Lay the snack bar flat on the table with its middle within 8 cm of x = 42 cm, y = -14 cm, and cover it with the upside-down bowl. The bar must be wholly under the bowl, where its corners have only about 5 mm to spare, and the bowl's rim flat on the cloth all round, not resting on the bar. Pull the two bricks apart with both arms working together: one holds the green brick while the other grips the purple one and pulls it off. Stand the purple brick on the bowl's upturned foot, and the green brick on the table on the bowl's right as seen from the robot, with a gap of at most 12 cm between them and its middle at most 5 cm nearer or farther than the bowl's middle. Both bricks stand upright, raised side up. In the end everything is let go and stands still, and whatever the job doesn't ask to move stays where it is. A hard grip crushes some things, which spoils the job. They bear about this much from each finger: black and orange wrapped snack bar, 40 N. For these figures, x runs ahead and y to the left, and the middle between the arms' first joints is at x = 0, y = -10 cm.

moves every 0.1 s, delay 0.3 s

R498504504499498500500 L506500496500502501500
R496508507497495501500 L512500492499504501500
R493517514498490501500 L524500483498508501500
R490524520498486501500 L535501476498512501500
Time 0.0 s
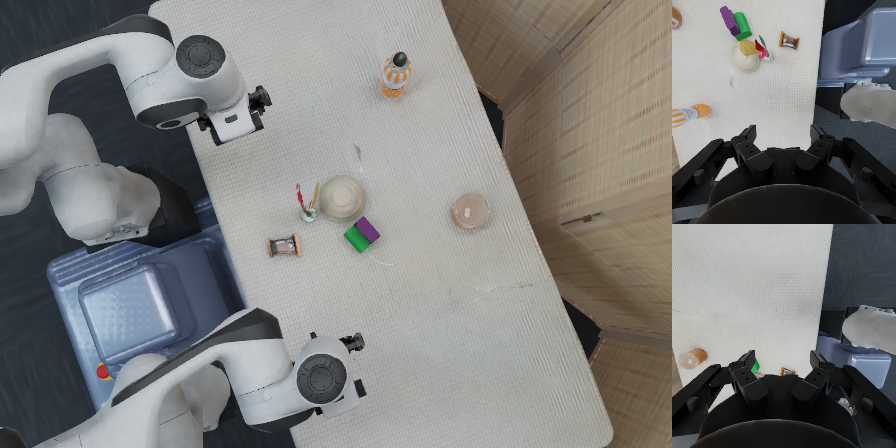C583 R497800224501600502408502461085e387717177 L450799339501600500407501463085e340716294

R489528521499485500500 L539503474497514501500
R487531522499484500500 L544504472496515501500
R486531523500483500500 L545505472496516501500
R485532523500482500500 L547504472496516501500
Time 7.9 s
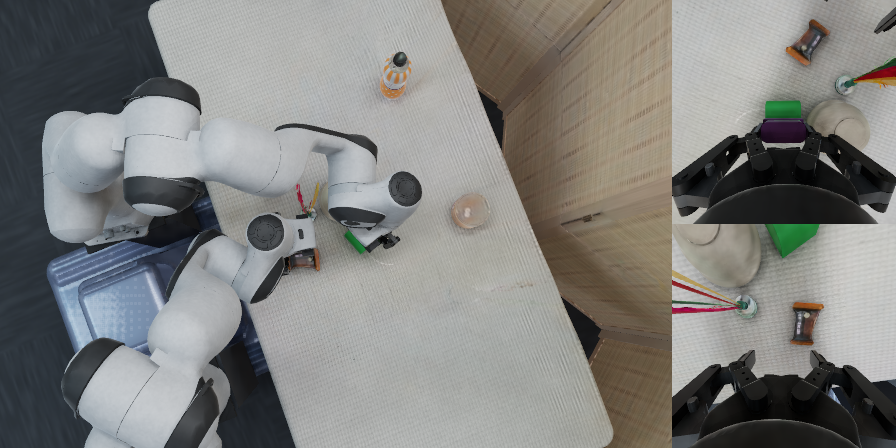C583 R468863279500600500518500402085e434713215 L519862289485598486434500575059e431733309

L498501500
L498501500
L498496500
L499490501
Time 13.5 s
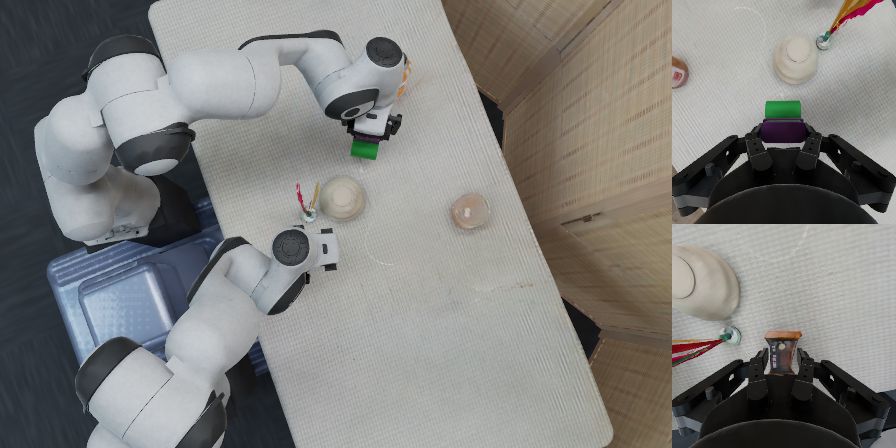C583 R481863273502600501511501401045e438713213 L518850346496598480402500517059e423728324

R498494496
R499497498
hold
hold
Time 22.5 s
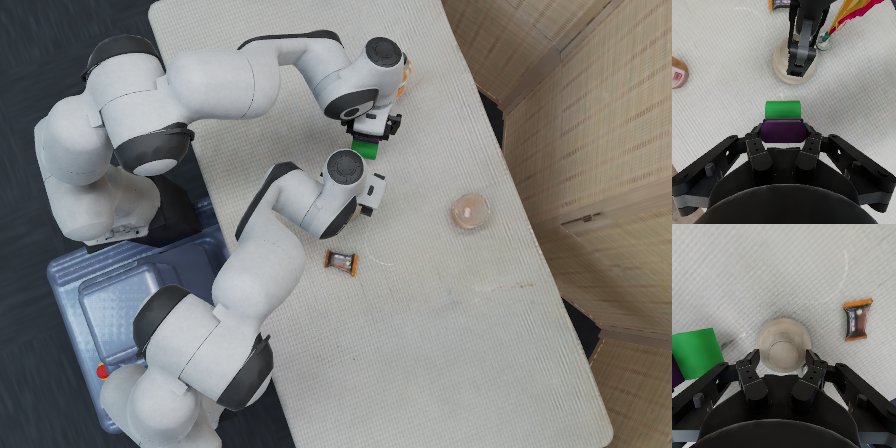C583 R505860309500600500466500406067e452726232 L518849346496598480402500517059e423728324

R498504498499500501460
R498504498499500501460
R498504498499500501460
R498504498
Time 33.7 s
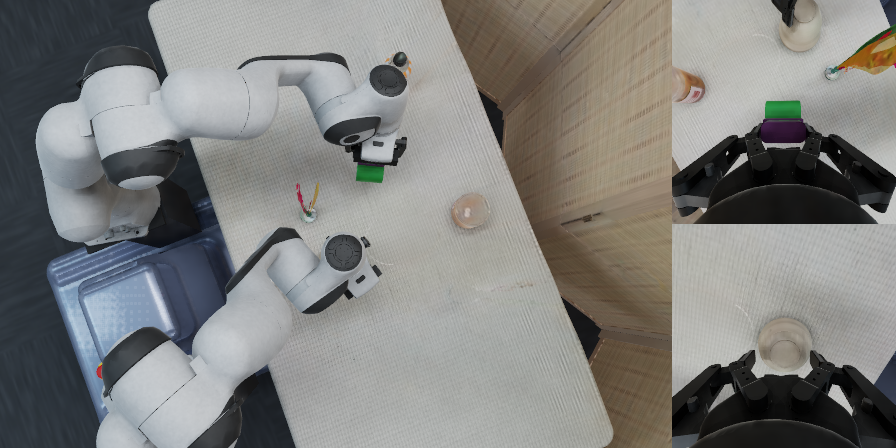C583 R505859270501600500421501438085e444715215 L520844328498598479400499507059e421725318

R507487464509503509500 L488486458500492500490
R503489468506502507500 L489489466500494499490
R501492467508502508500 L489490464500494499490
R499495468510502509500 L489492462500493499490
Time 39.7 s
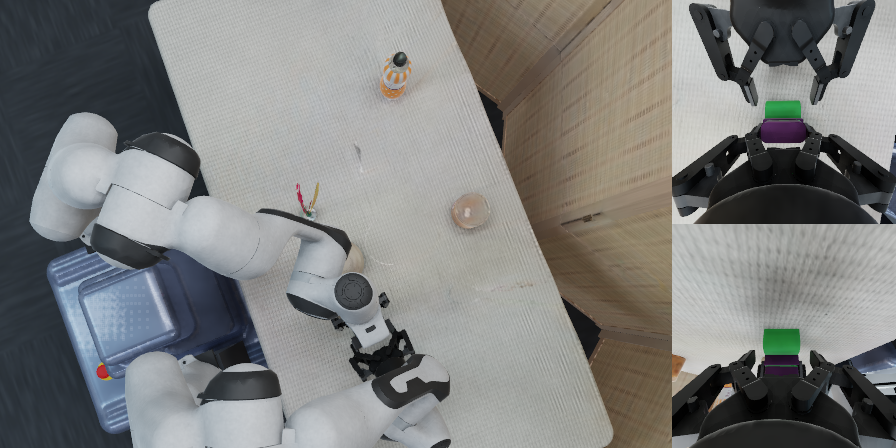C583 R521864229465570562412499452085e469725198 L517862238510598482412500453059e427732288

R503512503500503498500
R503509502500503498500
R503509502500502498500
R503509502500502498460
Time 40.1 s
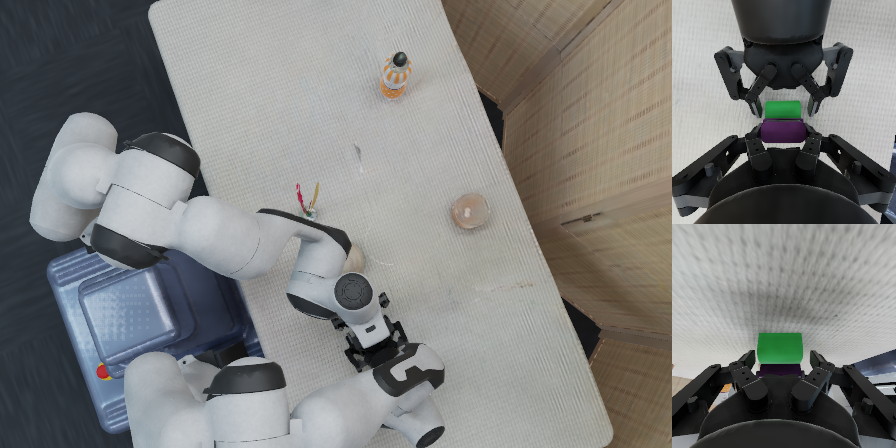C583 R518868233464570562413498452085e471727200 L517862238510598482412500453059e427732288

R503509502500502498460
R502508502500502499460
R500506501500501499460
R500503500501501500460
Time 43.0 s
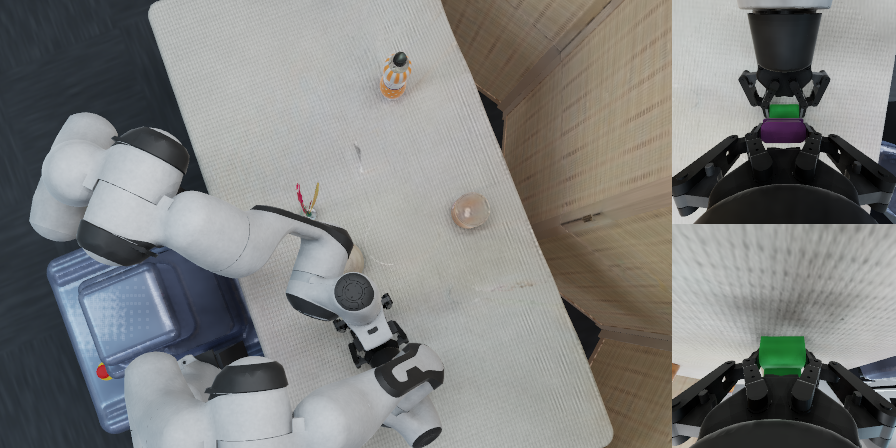C583 R519870234468571563411500454060e472727200 L518854238511598482412501453059e423728289

R498503499 L494491504
R498503499 L496495503
R498503499 L498499502
R498503499 L500502501
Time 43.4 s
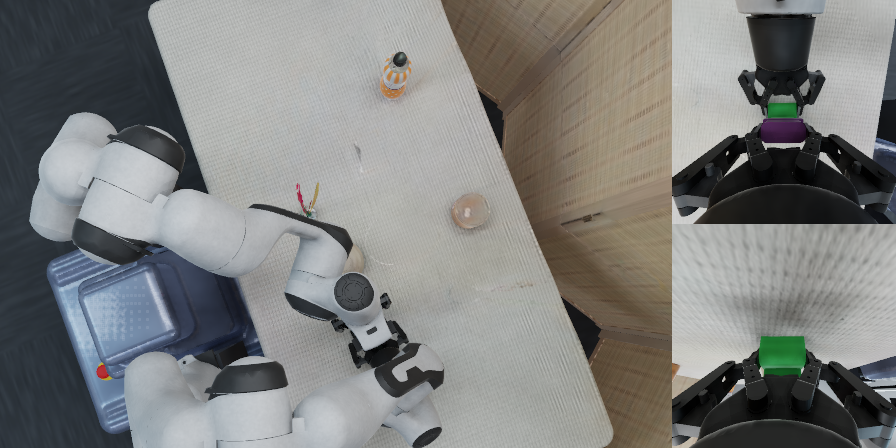C583 R519870234468571563411500454060e472727200 L516851238510598482412500453059e421727289

R498503499 L501503500
R498503499 L502502500
R498503499 L503502499
R498503499 L503501498
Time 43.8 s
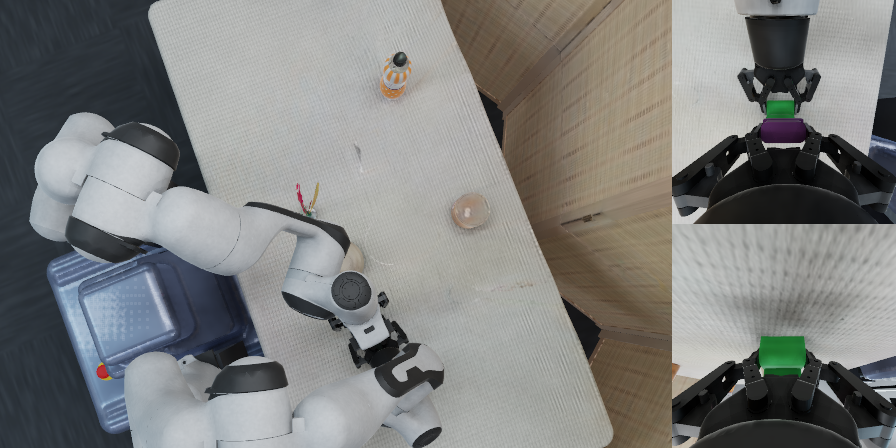C583 R519870234468571563411500454060e472727200 L515850239509598482412500453059e420725290

R498503499 L502501498
R498503499 L502501497
R498503499 L502501497
R498503499 L502501497
R498503499500499500525 L500501504
R498503499500499500525 L497501512
R498503499500499500525 L492501526
R499501499500499500519 L487501538
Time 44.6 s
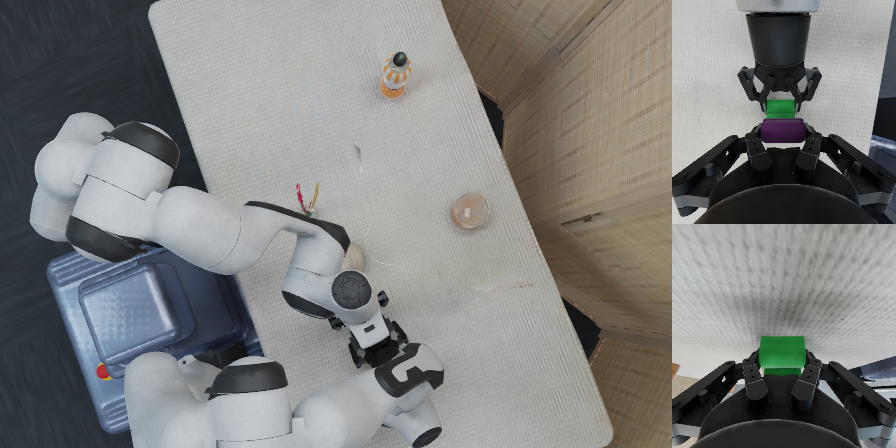C583 R519870234468571563411500454060e472728200 L515850239509598482412500453059e420725290

R501498499500500500509 L483499542
R503495499 L480497545
R504494499 L478496545
R503494500 L477497545499502498490
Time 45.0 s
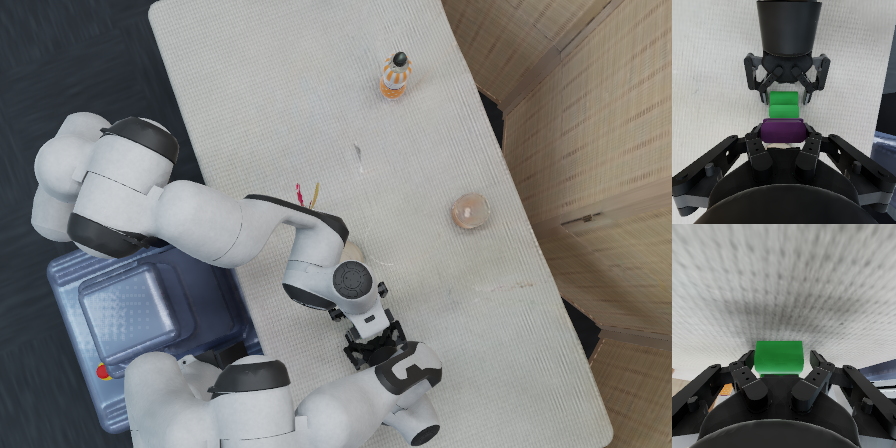C583 R518872233467571562412499453085e473728201 L514852246508598483412499452059e420725292

R505490497 L476500545499502498490
R506487494 L476503545499502497490
R504488494 L481502532499501497490
R505483487 L485501522499501497490
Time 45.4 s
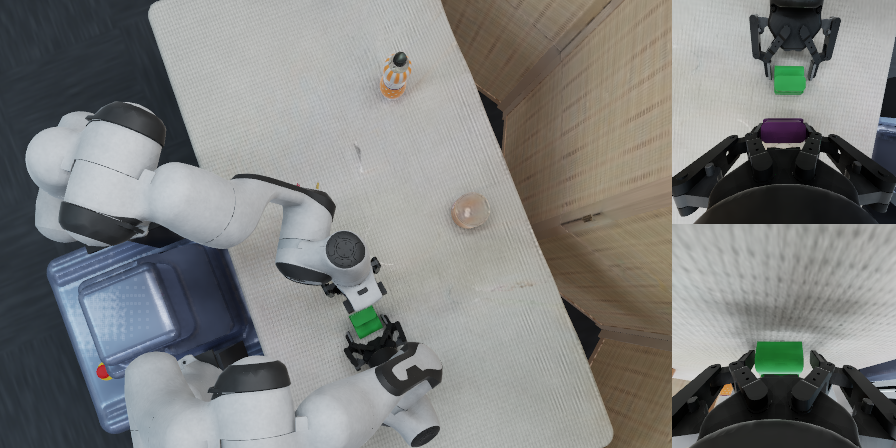C583 R519872233467571562411500454085e473728200 L510853259507598483412498452059e417722297

R505479483 L489498513499502497490
R505477480500499503500 L492497508499502497490
R503480484500499503500 L494497506499502497490
R502482486500500504500 L495496505500501497490
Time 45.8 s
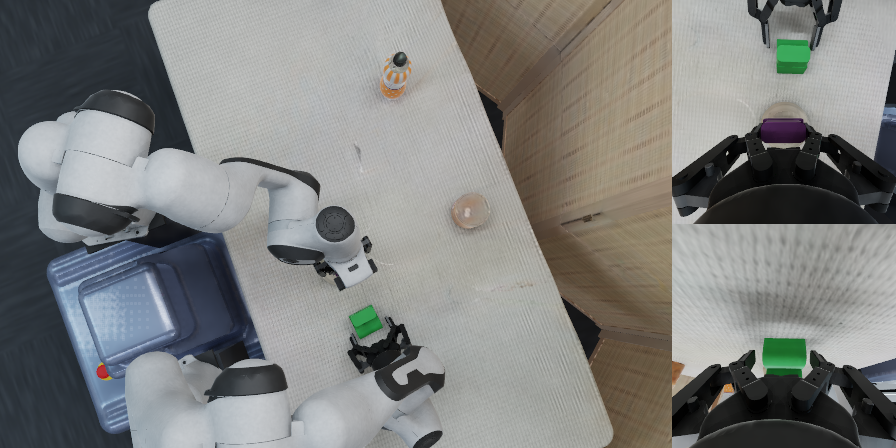C583 R521869231469572563411502454085e471727199 L506855269507598482412498452059e414720300

R500484489499500504500 L496496504
R499485490499499505500 L496496503
R499486491499499505500 L496496503
R499487491499500504500 L496496503
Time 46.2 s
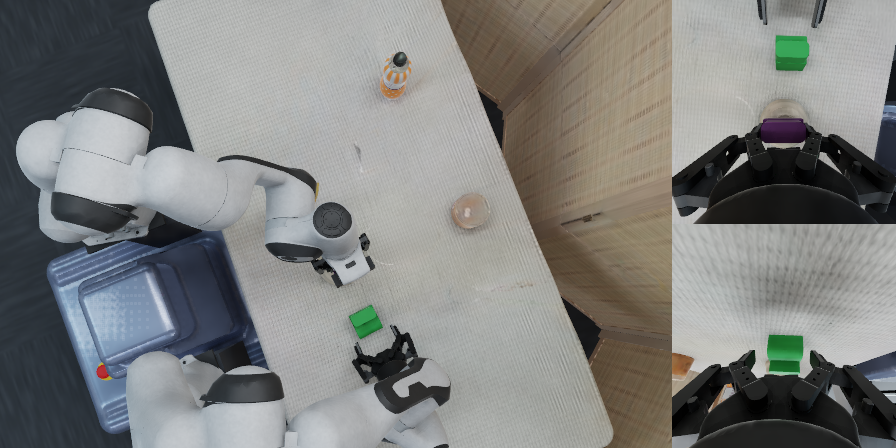C583 R524864227470571563411504454085e470725197 L505855270508598482412498452059e414719300

R499489492499500504500 L496496502
R498489492499500504500 L497497501
R498489492499500505500 L499498500
R498490492499500505500
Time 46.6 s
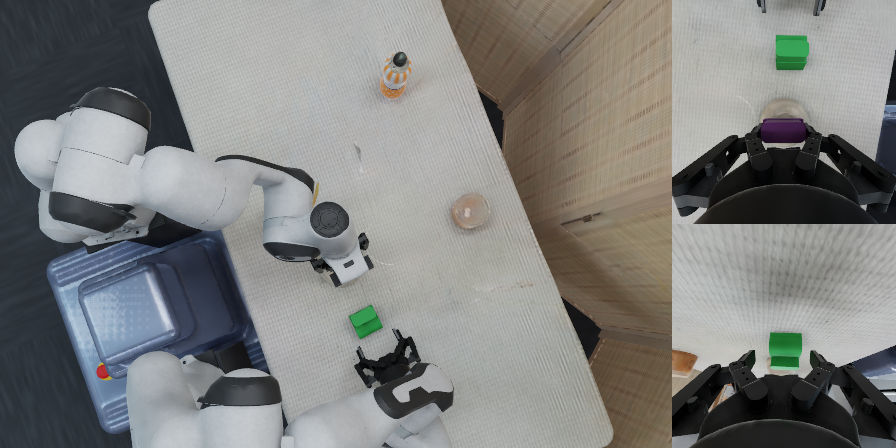C583 R525862225470572563411504454085e468724196 L504855271509598482412499453059e413719300

R497491494499499504500
R497493495499499504500
R496494497499499504500
R496495497499500504500
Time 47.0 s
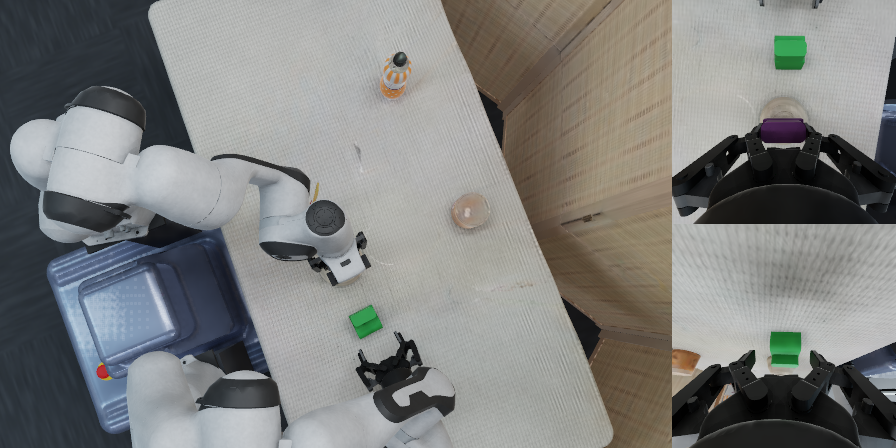C583 R526860223470571563411503454085e468724196 L503854271510598482412500453059e411718300

R495495497499500505500
R495495497499500505500
R497496498499500504500
R499497499
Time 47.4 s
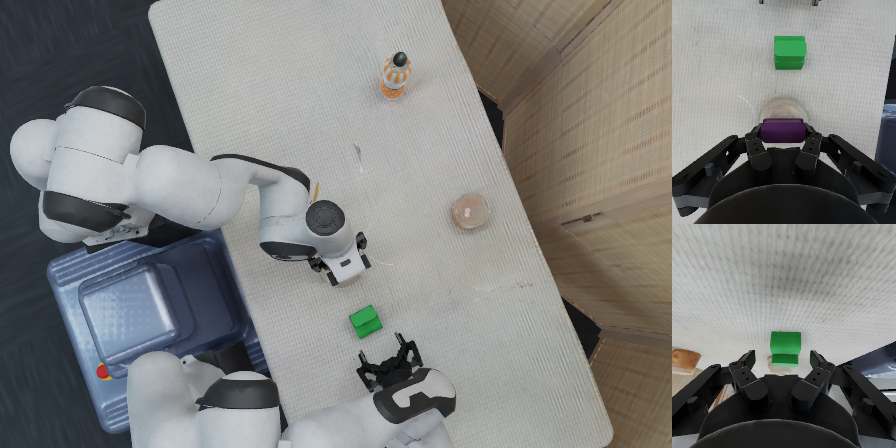C583 R526859223470571563411503454085e468724195 L503854271510598482412500453059e411718300

hold
hold
R499501501
R499501501
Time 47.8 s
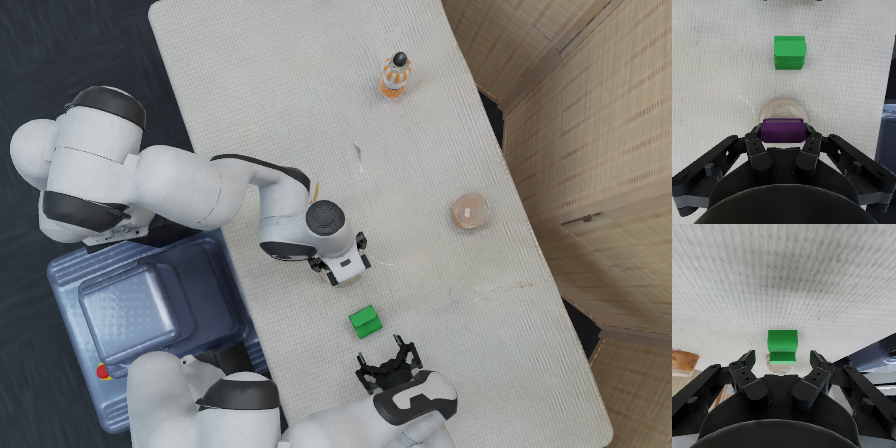C583 R525858222467571563411500454085e468723195 L503854271510598482412500453059e411718300

hold
hold
hold
hold
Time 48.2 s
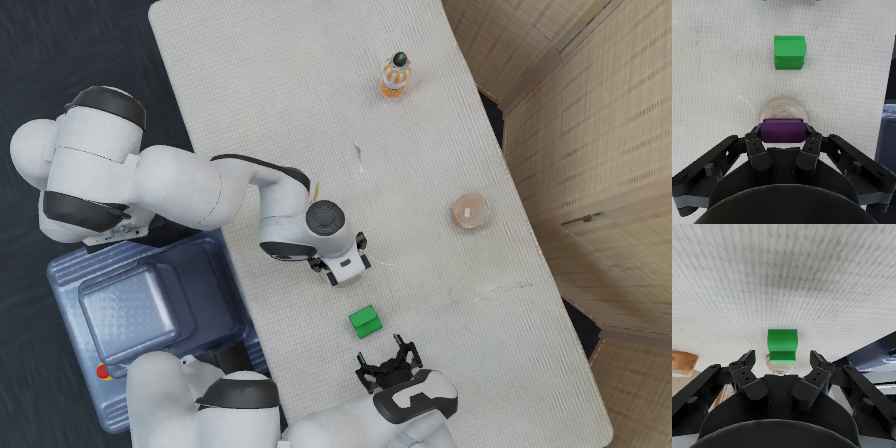C583 R525858222467571562411499454085e467723195 L503854271510598482412500453059e412718300

hold
hold
hold
hold
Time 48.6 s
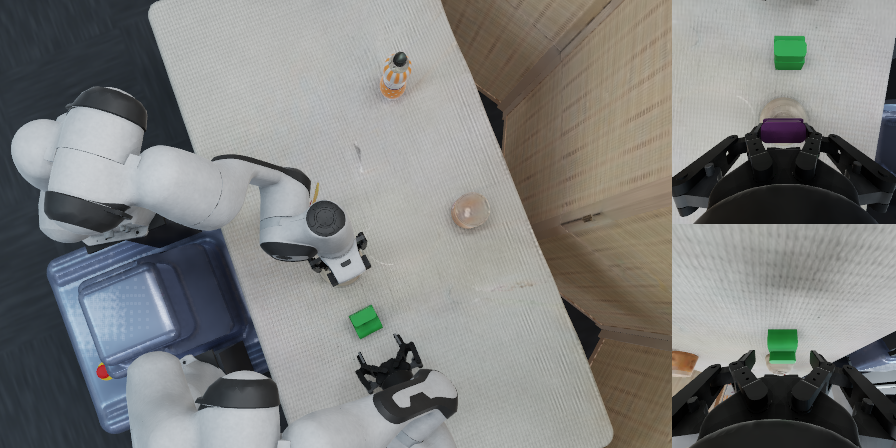C583 R525858222467571562411499454085e467723196 L504854271510598482412500453059e412718300

hold
L499502500
L500504500
L500506500
L500507500
L500507500
L500507500
L500504500
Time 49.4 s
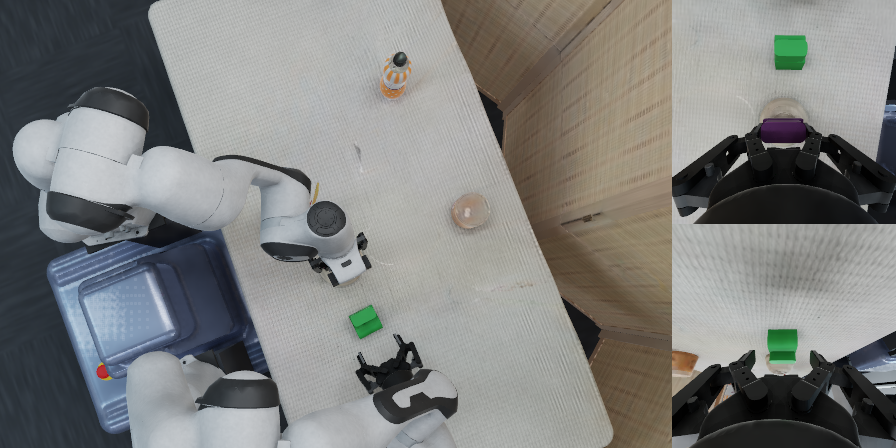C583 R525858222467571562411499454085e467723196 L504855271510598482412500453059e413719300

L500502500
L501501500500501500526
L501500500500501500526
L500500500500501500526
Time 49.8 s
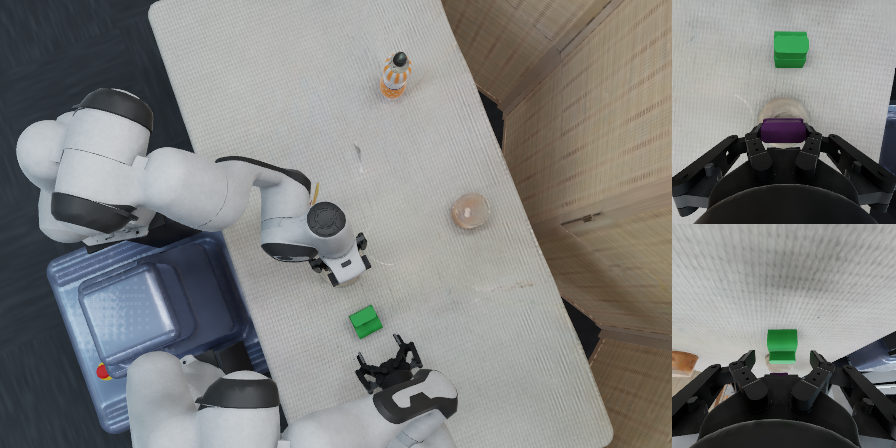C583 R525858222467571562411499454085e467723196 L504857271510598482412500453059e414720300

L500500500500501500520
L500500500500501500511
hold
L498491501
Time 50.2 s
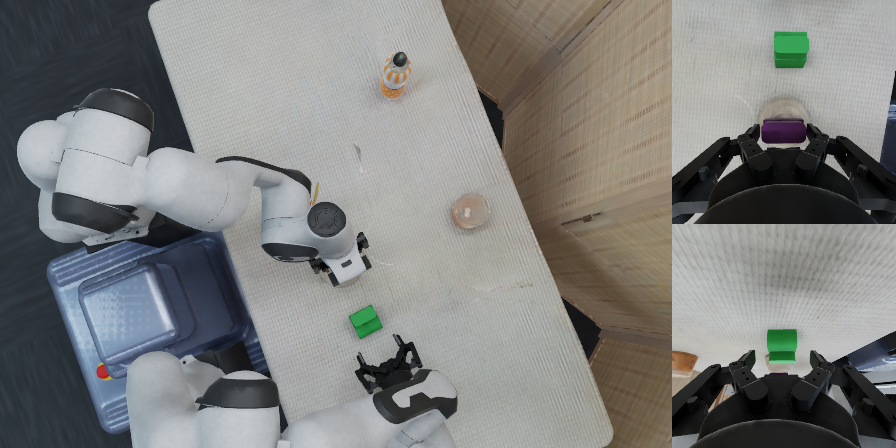C583 R525858222467571562411499454085e467723196 L504857271510598482412500453078e414720300

L496483501
L495467501
L493451502
L492451502
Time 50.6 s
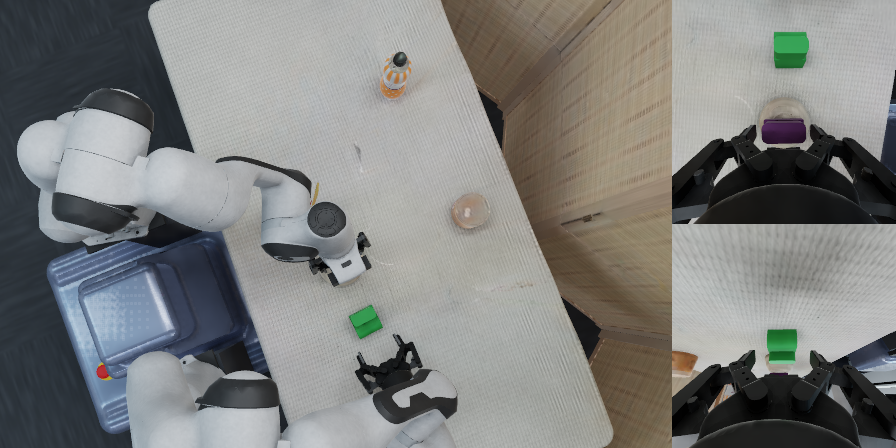C583 R525858222467571562411499454085e467723196 L504857271510598482411500454085e413719300

L491456504
L490471505
L489484507501498503500
L489493507501498503500
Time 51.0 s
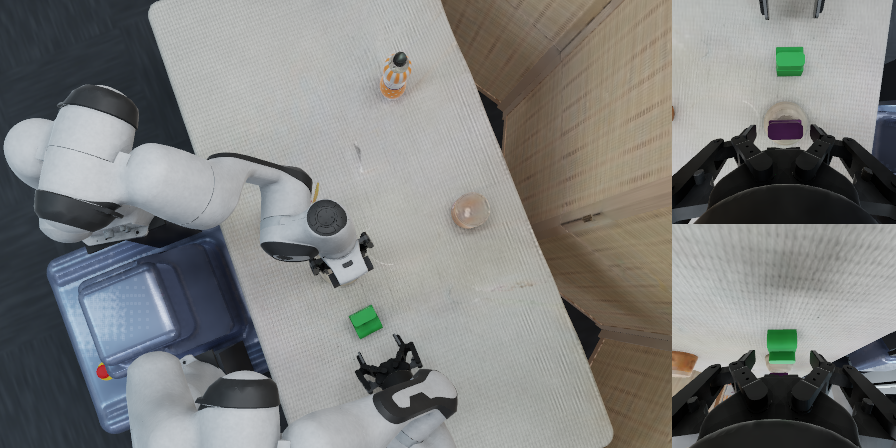C583 R525858222467571562411499454085e467723196 L505847270511597481411501455085e409717301

L490497508501497503500
L490498508501497503500
L490498508501497503500
L491497507501498502500
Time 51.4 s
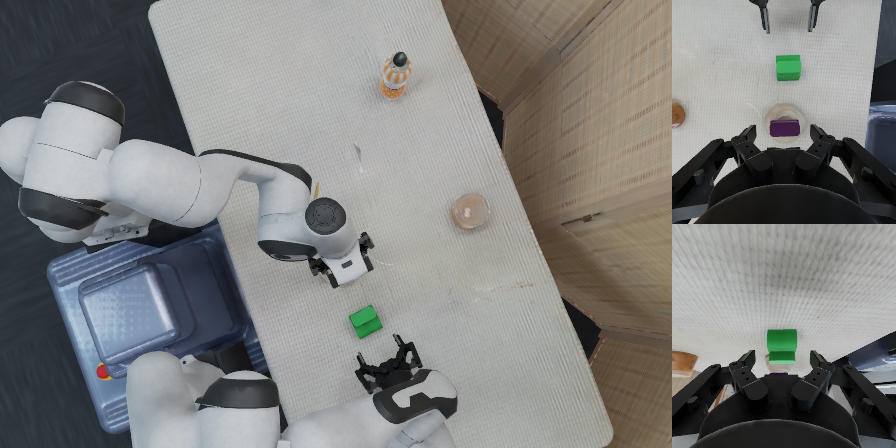C583 R525858222467571562411499454085e467723196 L505842269512597480411502455085e405715301

L493496505
L495496503
L497497502
hold
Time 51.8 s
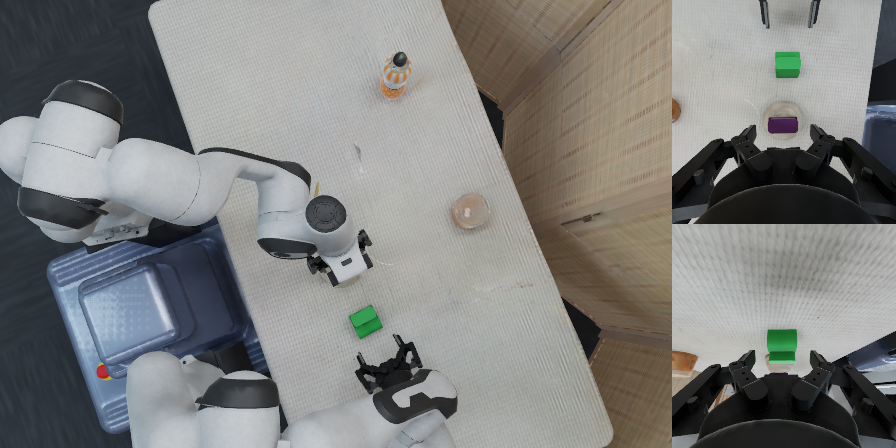C583 R525858222467571562411499454085e467723196 L504842271510598481411500454085e404715301

hold
L501502500
L502502500
L502501500
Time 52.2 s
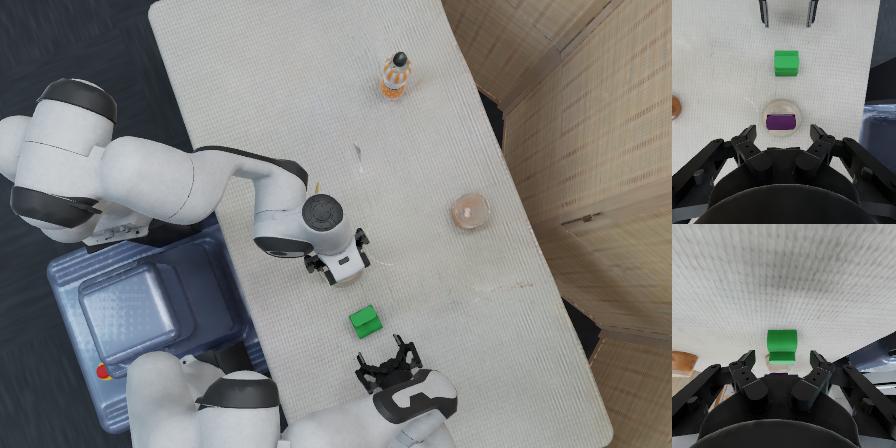C583 R525858222467571562411499454085e467723196 L502841271510598481412500453085e402714301

L502501500
L502501499
L502501499
L502501499
L502501499
L502501499
L502501499
L502501499
L502501499
L502501499
L502501499
L502501499
L502500499
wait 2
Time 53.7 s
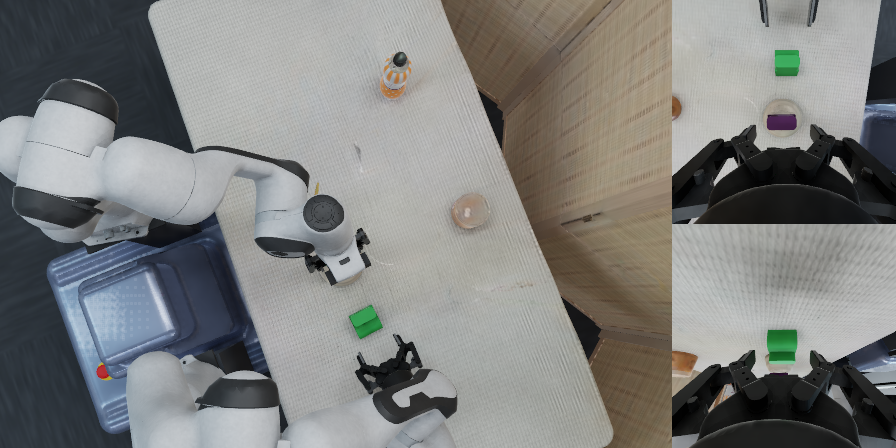C583 R525858222467571562411499454085e467723196 L503841271510598481412500453085e403714301

done
